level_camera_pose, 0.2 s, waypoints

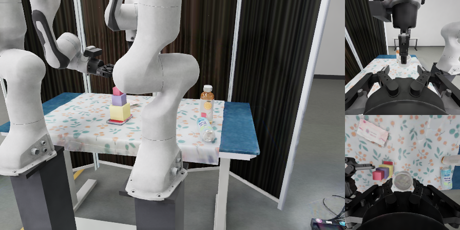R -158 283 1220, 1 100 0, 97 -1 -25, 61. L -236 284 1240, 95 23 -19, -19 0 -98, 85. Camera 519, 0 37 93, 100 0 0
R460571555501600500597499475061 L441571560595523481481500402085

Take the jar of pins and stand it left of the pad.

R458570556501600500598499480021 L444571559595524481481500402085
